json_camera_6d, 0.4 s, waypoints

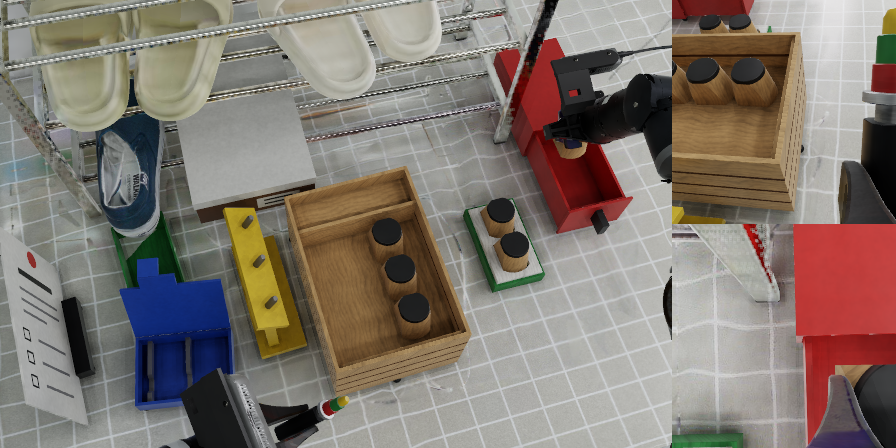R 336 -134 1040, -12 2 99, 97 -20 12, 38. L -37 204 754, 75 -16 65, 41 87 -26, 16. Camera 997, 0 -44 -90
{"right": {"position": [0.336, -0.134, 1.040], "rotation": [-0.205, -0.979, -0.010, 0.971, -0.205, 0.121], "gripper": 0.038}, "left": {"position": [-0.037, 0.204, 0.754], "rotation": [0.524, -0.462, -0.716, 0.410, 0.873, -0.263], "gripper": 0.016}}

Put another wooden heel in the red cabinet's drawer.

{"right": {"position": [0.344, -0.143, 1.043], "rotation": [-0.203, -0.978, -0.038, 0.973, -0.206, 0.100], "gripper": 0.000}, "left": {"position": [-0.037, 0.203, 0.754], "rotation": [0.523, -0.462, -0.716, 0.410, 0.873, -0.264], "gripper": 0.000}}
